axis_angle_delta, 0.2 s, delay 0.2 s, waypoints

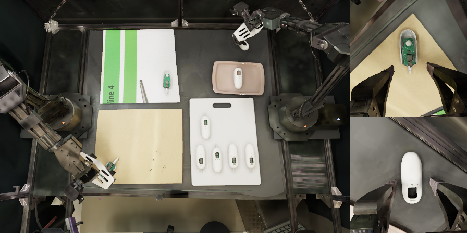R 359 -283 18, 15 11 -98, 57 -82 0, 56. L -213 282 67, 0 0 -100, 60 80 0, 56. Camera -218 16 986, 22 0 -98, 0 -100 0

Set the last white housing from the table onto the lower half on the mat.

right position: -0.4 -0.2 -0.4; rotation: -0.44 0.89 0.08 0.7; gripper: 5.6
left position: 0.0 0.0 0.0; rotation: 0.04 -0.14 0.99 0.7; gripper: 5.6
